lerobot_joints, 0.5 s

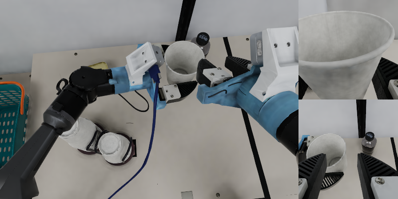R joints 19 69 -88 -7 59 20, 343 -190 363, 79 17 -59, 9 -98 -17, 44. L joints -33 114 -97 -83 48 94, 390 -152 258, 17 -96 -24, -98 -18 1, 74. Camera 166 -40 720, 32 -3 -95, -11 -99 -1
{"right_j1.pos": 19.5, "right_j2.pos": 68.9, "right_j3.pos": -87.6, "right_j4.pos": -7.0, "right_j5.pos": 59.3, "right_j6.pos": 19.9, "right_grip.pos": 47, "left_j1.pos": -32.8, "left_j2.pos": 114.1, "left_j3.pos": -97.2, "left_j4.pos": -83.1, "left_j5.pos": 48.2, "left_j6.pos": 94.1, "left_grip.pos": 78}

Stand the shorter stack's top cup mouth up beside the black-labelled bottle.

{"right_j1.pos": 17.5, "right_j2.pos": 73.4, "right_j3.pos": -89.0, "right_j4.pos": -4.3, "right_j5.pos": 58.5, "right_j6.pos": 17.8, "right_grip.pos": 46, "left_j1.pos": -32.8, "left_j2.pos": 113.9, "left_j3.pos": -96.9, "left_j4.pos": -83.4, "left_j5.pos": 48.3, "left_j6.pos": 94.5, "left_grip.pos": 66}
